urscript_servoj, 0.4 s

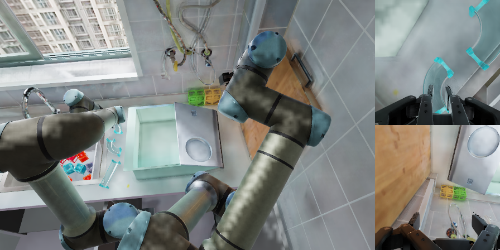R joints 52 -129 106 -95 -74 -39, 364 -236 687, 53 -6 -85, -7 99 -12, 88. L joints 97 -70 118 -147 -105 -28, 528 341 244, 16 -24 -96, -55 79 -29, 23. Camera -171 -22 1266, 54 -3 -84, -9 -100 -2
servoj([0.9058, -2.2555, 1.8435, -1.6631, -1.2972, -0.6885]) # right
rq_move(0) # right
servoj([1.6973, -1.2203, 2.0612, -2.5573, -1.8399, -0.4891]) # left
rq_move(189) # left

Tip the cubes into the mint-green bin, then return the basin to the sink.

servoj([1.0689, -2.3195, 1.7360, -1.6682, -1.4015, -0.6952]) # right
servoj([1.7735, -1.3854, 2.0934, -2.4561, -1.8150, -0.3211]) # left
rq_move(192) # left
